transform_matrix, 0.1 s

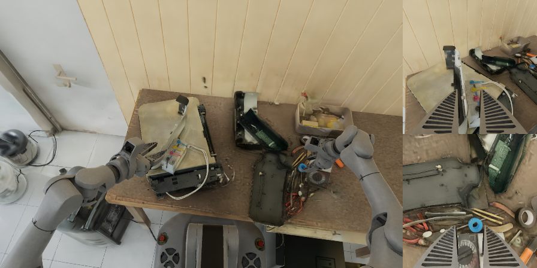R 583 -400 110, 14 15 -98, 93 -37 8, 49. L 507 220 336, 67 -41 -62, -53 -85 0, 40. Camera 40 49 1277, 50 2 -87, 6 -100 1
right matrix: 0.349 0.927 0.141 0.583 0.918 -0.368 0.145 -0.400 0.187 0.079 -0.979 0.110; gripper: 0.049
left matrix: 0.523 -0.527 0.670 0.507 -0.328 -0.850 -0.413 0.220 0.787 -0.004 -0.617 0.336; gripper: 0.040

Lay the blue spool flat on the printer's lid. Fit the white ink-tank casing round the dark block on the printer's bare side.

right matrix: 0.351 0.925 0.144 0.592 0.920 -0.370 0.133 -0.412 0.176 0.086 -0.981 0.095; gripper: 0.050
left matrix: 0.531 -0.507 0.679 0.516 -0.323 -0.862 -0.391 0.218 0.783 -0.011 -0.621 0.335; gripper: 0.042
